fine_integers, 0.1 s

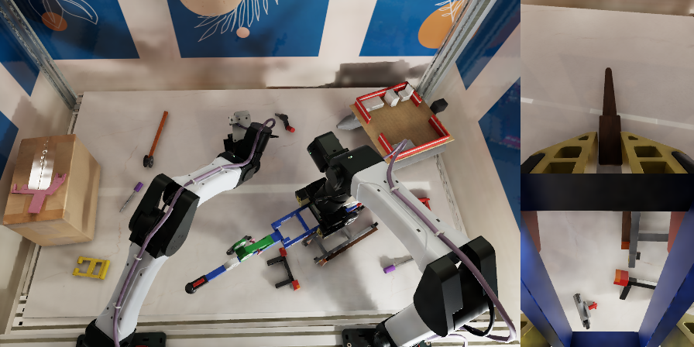R 267 -140 129, -3 24 -97, -87 -48 -9, 64. L 566 38 34, 84 17 -52, 19 -98 -1, 13. Camera -37 -10 905, 48 -1 -88, -2 -100 0
26651,-13952,12871,-25386,14905,2217,6398,56581,3755,3443,-26396,-2451,-14909,1318

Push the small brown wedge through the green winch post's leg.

26642,-13951,12875,-25381,14891,2206,2279,56837,3761,3654,-26256,-2617,-15159,0
